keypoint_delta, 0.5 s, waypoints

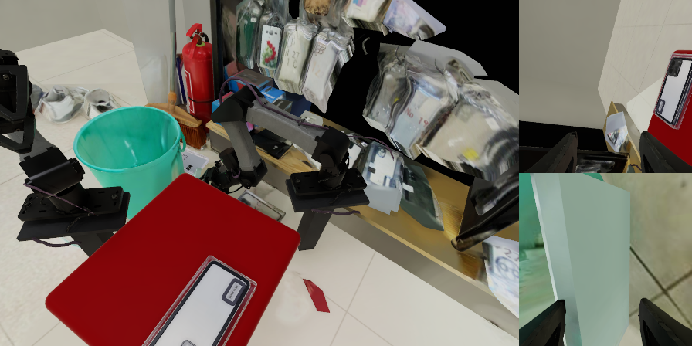R -144 785 625, -82 57 10, 57 82 -6, 49. L -265 222 247, 71 15 -68, -30 95 -10, 40. Camera 861, 7 74 67, 100 -9 0

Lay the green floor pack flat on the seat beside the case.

R501500501499495502497496503 L500500500501496501498504500
